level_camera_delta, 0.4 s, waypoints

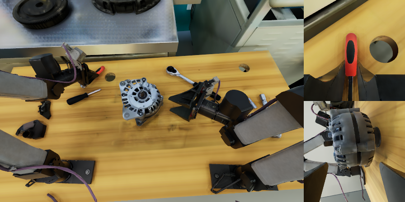R 68 459 192, -84 17 51, 14 98 -10, 86. L -285 520 378, 52 43 74, 82 0 -58, 18. Camera 541, -2 91 41, 100 3 0

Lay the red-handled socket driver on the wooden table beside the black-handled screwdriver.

R500500500500500500501 L503499496497502500482
